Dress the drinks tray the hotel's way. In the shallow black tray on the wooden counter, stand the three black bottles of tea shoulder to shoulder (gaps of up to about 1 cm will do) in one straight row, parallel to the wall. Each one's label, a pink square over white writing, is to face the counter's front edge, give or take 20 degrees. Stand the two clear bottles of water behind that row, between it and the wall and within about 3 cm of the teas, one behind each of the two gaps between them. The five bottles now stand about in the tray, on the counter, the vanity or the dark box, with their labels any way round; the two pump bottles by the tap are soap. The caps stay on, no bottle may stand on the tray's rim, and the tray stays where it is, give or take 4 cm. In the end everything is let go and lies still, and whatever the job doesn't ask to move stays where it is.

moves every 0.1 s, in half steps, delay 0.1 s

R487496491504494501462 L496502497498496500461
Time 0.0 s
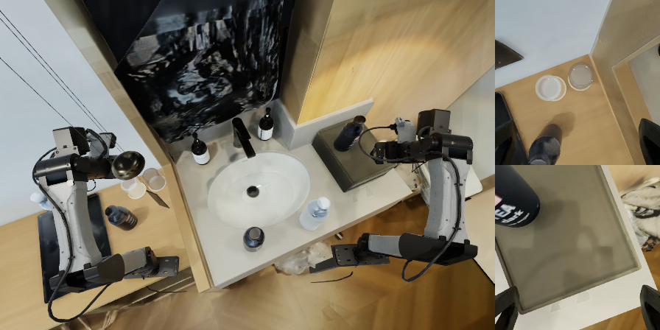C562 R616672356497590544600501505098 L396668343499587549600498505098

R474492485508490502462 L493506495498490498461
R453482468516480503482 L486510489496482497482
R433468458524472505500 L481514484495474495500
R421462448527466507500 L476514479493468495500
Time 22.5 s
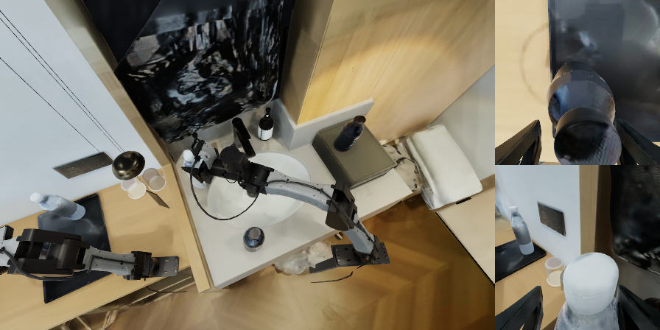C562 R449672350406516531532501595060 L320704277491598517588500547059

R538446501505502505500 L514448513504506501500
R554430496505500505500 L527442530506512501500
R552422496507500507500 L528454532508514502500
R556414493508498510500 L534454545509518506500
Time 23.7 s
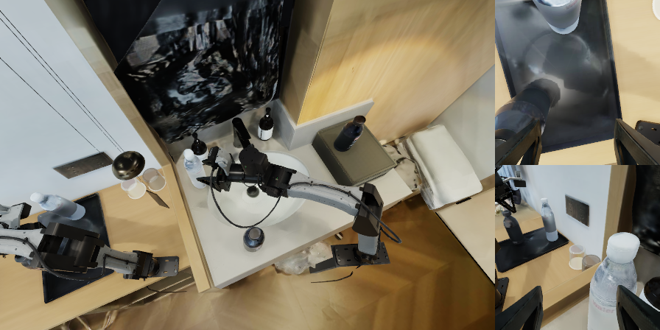C562 R463667338404522516517502599060 L338691294499595530596493527059

R551440492513486507500 L563480551515520499500
R556446486513484505500 L575480564515524497500
R545444499513490509500 L556482546513518498500
R546444495515488509500 L557482544512516500500
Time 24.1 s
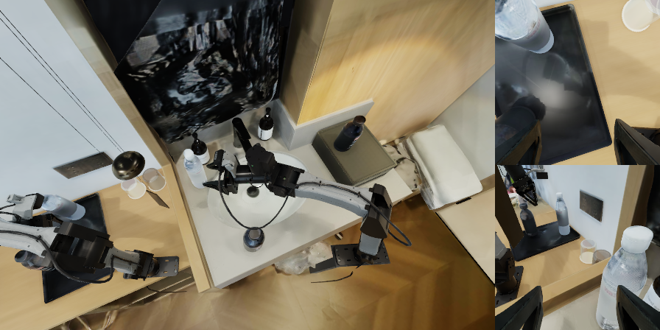C562 R468666333403524507507502600060 L346689301502593536598491516059

R549450491513486507500 L564484547515518499500
R556452484513482505500 L578480560517524497500
R546446495513488509500 L557480544513516498500
R546446493515488509500 L559482542513516496500
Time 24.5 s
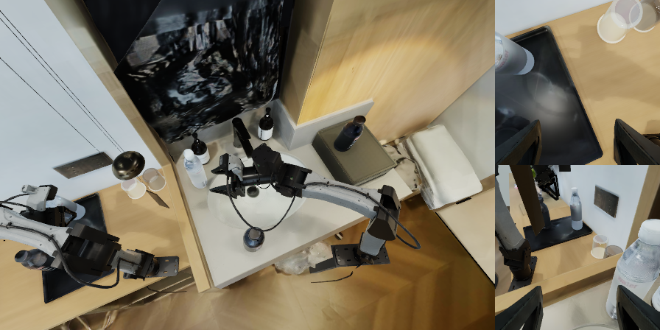C562 R473666328404526497498502600060 L355686309506591541599491506059

R549454489513486509500 L567484544513518494500
R554458482513482507500 L582480551515522495500
R544454494513488509500 L562482537513514496500
R542454492515486509500 L563480535513514494500
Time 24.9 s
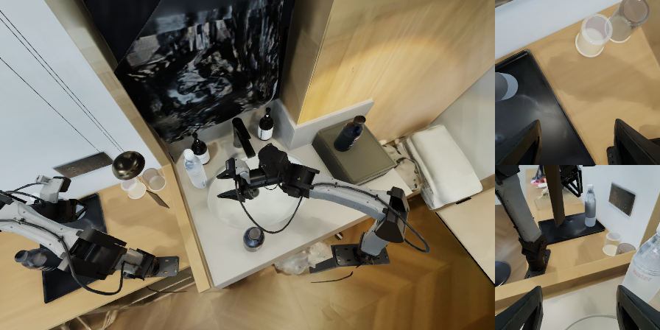C562 R478666323405528488488502599060 L363684316511588546599491493059

R547460489513484509500 L570480536514516492500
R554464482513482507500 L583478545516522491500
R542460492512488511500 L563480531512514492500
R543456490514486511500 L566478529512514490500
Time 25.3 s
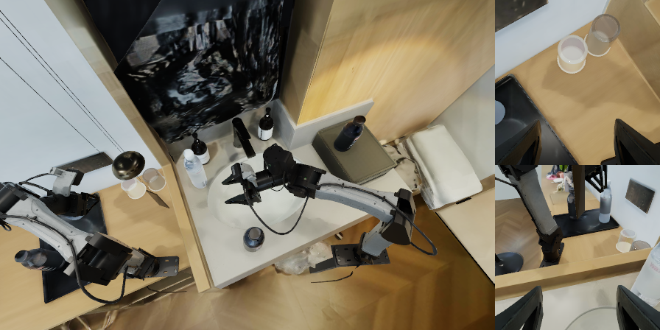C562 R483666319407530479479502598060 L373681322517585550598491481059

R547462487512484511500 L573478531512516488500
R554466482513482509500 L587472535516522489500
R558464475512480511500 L592468532516524489500
R559462471514478513500 L592466530517524487500
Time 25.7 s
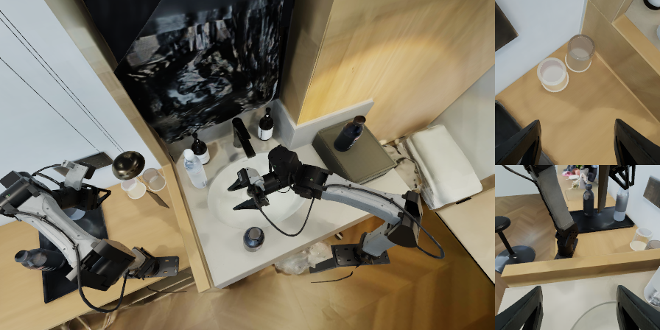C562 R489667313410531470469503595060 L383678327525581554595491469059

R559464471512478512500 L586468529515524487500
R558468475512476512500 L586466527517524487500
R558472477509476514500 L587462525517526487500
R552472482509478514500 L581460522516522489500
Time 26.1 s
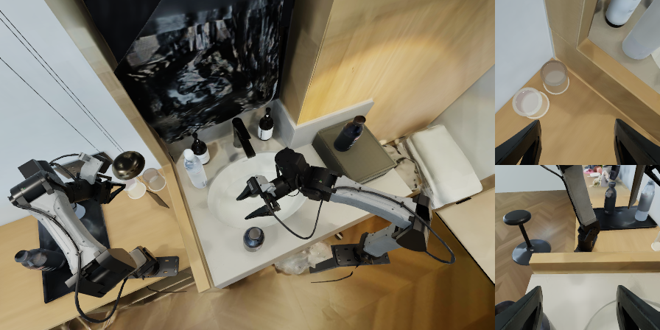C562 R497667306415531458457504590060 L397674332538575554588490454059

R552476486507478516500 L581458522516524489500
R551476492507476518500 L583454522519526487500
R548478495505478517500 L576454519518522489500
R547476497504478521500 L578450517518524489500
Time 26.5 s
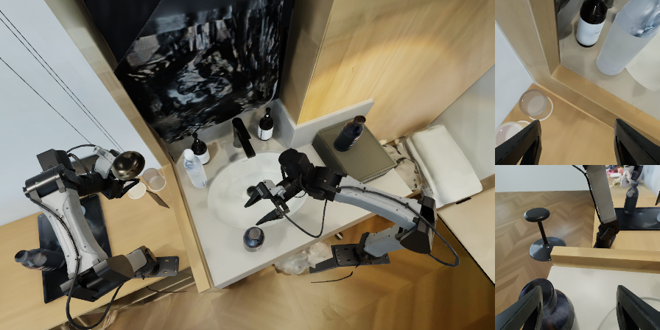C562 R503669302421530447446506584060 L409670336549569553579490439059

R547474497502476523500 L582446516518526489500
R545472501502480523500 L575450515516524489500
R543470500499480526500 L575452515517524487500
R542474502497480526500 L579452515517526487500
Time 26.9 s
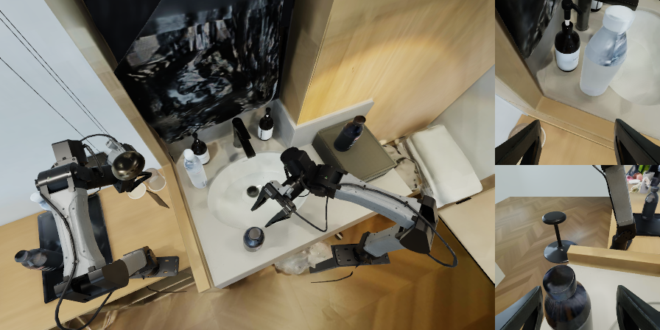C562 R509669301426524437437507577060 L421664340559562551568494427059

R540474502497482524500 L575456513514524489500
R530478502499484524500 L569462511511520488500
R518486501500488522500 L561470510506518489500
R512494502500492518500 L555474509504516491500
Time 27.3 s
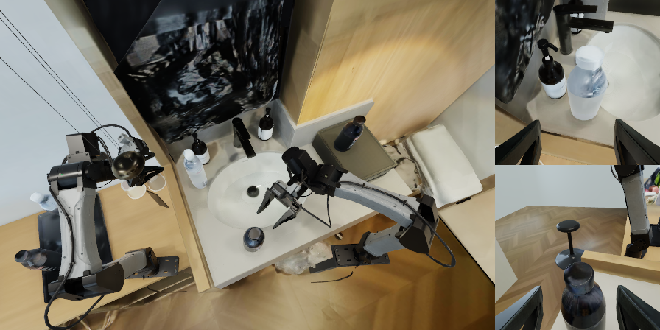C562 R513669299431516429429507570060 L432659343568555548557500418059

R509494506501494515500 L544478506503512493500
R505494507502498511500 L535484507503508493500
R498494508504500511500 L531490508501506494500
R496498509505502507500 L527498505499504496500
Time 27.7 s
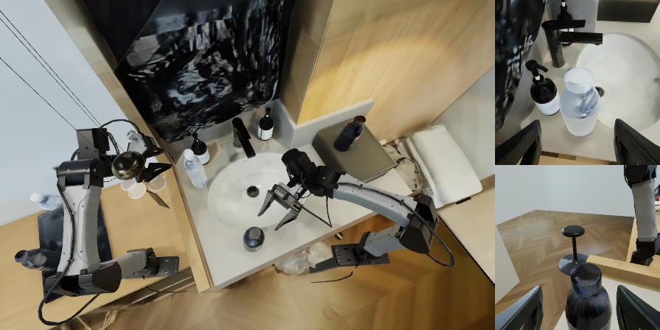C562 R514670298434511426426503567060 L438657345573552545551502414059

R496498509 L524504505497504495500
R495496507 L519510506494502497500
R493498507 L519514506492500498500
R493500505 L517518507492500498500
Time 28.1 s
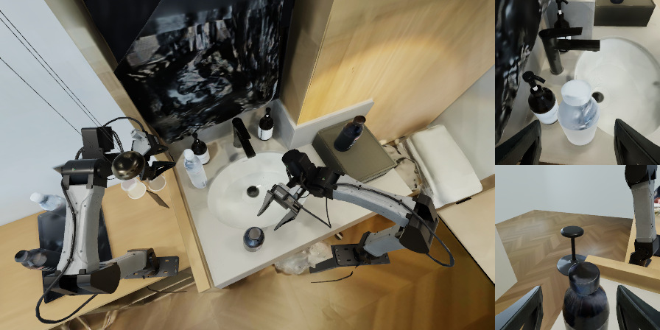C562 R514671298434511426426503567060 L441656346575550544549503413059

R493500507 L513518507492498498500
R495498507 L507516505494498501500
R494496509 L504514503494498501500
R494496509 L502512502494496501500
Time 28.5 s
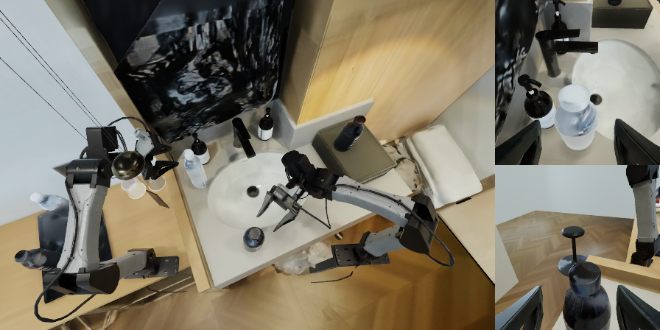C562 R513671297434511426426503567060 L443657346576549543548502412059

R494494509506502503500 L502512502494496501500
R496496509506502503500 L502510502496498501500
R494492511507502507500 L502508502
R491484513510502512500 L502508502
